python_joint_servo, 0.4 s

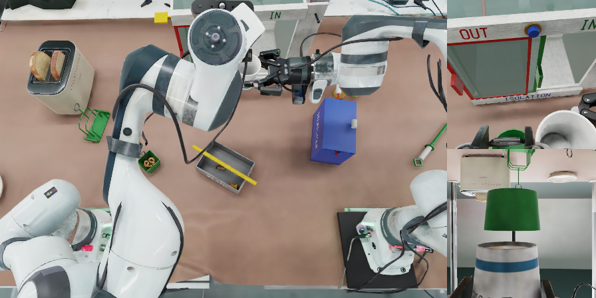R joints -70 15 109 -134 105 135 43, 399 -25 396, 3 99 -11, -100 3 2, 61. L joints 47 -65 -67 -103 -49 108 -19, 398 38 471, 57 -2 -82, -4 -100 0, 32. Camera -50 34 1037, 33 1 -94, -1 -100 -1
right.servo_j([-1.214, 0.253, 1.906, -2.338, 1.836, 2.358, 0.749])
right.gripper.move(0.061)
left.servo_j([0.821, -1.142, -1.172, -1.797, -0.850, 1.879, -0.324])
left.gripper.move(0.032)

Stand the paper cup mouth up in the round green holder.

right.servo_j([-1.090, 0.121, 1.804, -2.289, 1.925, 2.291, 0.764])
left.gripper.move(0.000)
